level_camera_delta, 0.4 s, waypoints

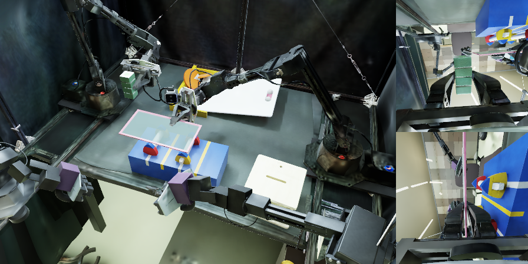R -85 634 712, -55 1 -84, -1 100 2, 3. L -246 597 879, -31 23 -92, 95 -3 -32, 37. Camera 800, 0 68 73, 100 0 0

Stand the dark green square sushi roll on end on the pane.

R502526499498500497497 L500500500500500500463
